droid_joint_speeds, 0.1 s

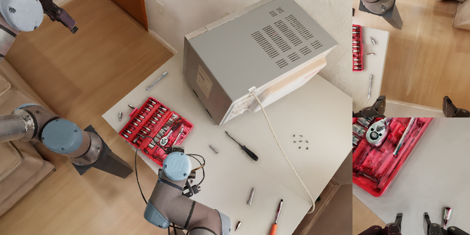R joints 115 -101 145 -134 -90 162, 218 -55 47, 0 1 -100, 69 -72 -1, 34. L joints 110 -120 107 -87 -91 8, 249 534 374, 18 4 -98, -23 97 0, 88. Camera 160 -116 928, 24 26 -93, 74 -67 0

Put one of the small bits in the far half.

[-0.15, 0.00, 0.01, -0.01, 0.00, 0.00, 0.61, -0.01, 0.00, 0.00, 0.00, 0.00, -0.01, 0.00]
